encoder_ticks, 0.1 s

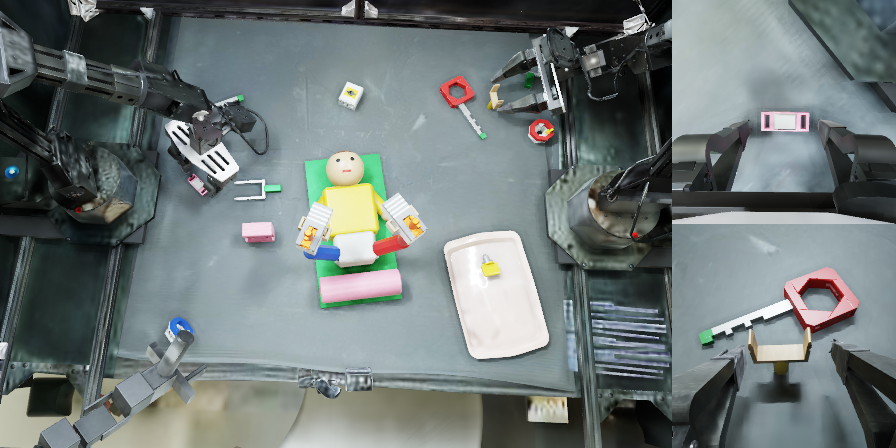R joints -92 17 47 -112 -68 28, 241 -286 42, -13 86 -49, 99 15 1, 57. L joints 21 -4 53 -8 52 -24, 37 292 13, -19 16 -97, 66 76 0, 65. Camera -292 25 909, 28 0 -96, 5 -100 1
1006,2236,2587,778,1278,2365,57,2282,2002,2650,1955,2644,1780,65

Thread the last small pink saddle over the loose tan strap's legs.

1013,2231,2600,776,1281,2366,56,2279,2009,2669,1961,2647,1783,65
